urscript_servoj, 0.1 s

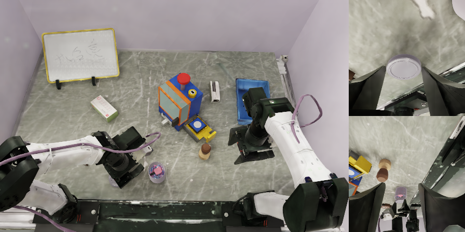R joints 9 71 61 -81 1 87, 171 -244 147, -2 -2 -100, -98 -21 2, 63. L joints -51 81 38 -39 -1 -1, 129 150 20, 11 -12 -99, -76 -65 -1, 69. Camera -175 -14 938, 52 -3 -86, 1 -100 4
servoj([0.1583, 1.2459, 1.0581, -1.4152, 0.0180, 1.5268]) # right
rq_move(78) # right
servoj([-0.8832, 1.4072, 0.6672, -0.6821, -0.0218, -0.0114]) # left
rq_move(61) # left

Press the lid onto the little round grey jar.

rq_move(77) # right
servoj([-0.8827, 1.3978, 0.6699, -0.6942, -0.0228, -0.0178]) # left
rq_move(114) # left
